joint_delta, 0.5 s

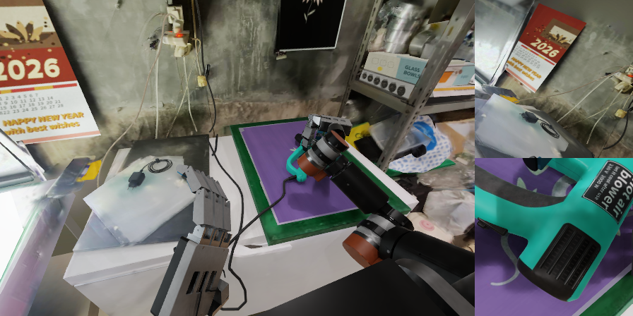R joints 149 -88 62 64 -40 -78 -121, 680 -560 103, -5 14 -99, -25 96 15, 105, tips -101 -44 147, -140 -168 143, -111 -186 140, -84 -204 137. L joints -83 -106 -33 87 -9 29 -79, 413 7 172, 83 51 -22, 38 -23 90, 139, tips -106 37 147, -154 200 130, -124 217 129, -92 230 129. Torso joints 509. Base. Head -20 38. Camera 122 -20 576, 75 -27 -61, -33 -94 1

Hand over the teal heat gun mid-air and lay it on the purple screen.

R526497502513513475470503t500500500i500500500m500500500r500501500 L500500500500500500500503t500501500i500499500m501499500r500500500 B500500500 E500500
